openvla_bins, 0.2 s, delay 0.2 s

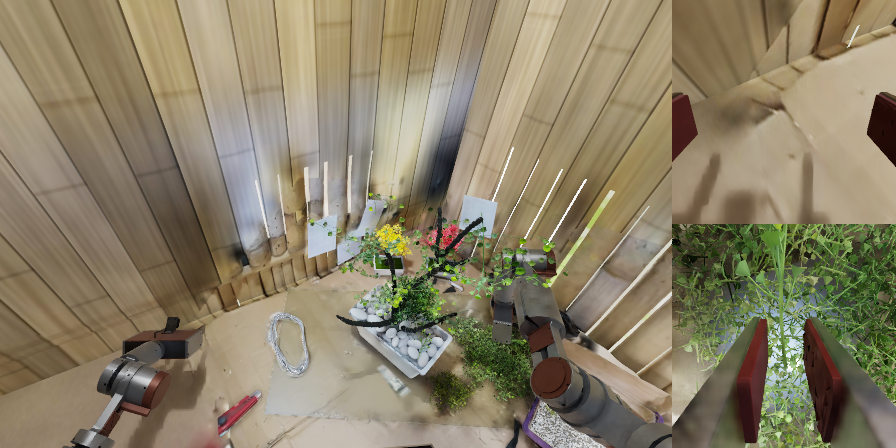R 484 327 941, 24 79 56, -39 61 -69, 16. L -424 299 903, -1 4 100, 100 -1 1, 84. Base. Camera 930, 0 -76 -65

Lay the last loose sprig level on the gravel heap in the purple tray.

137 128 92 128 107 109 0 128 128 128 128 128 128 255 128 128 128
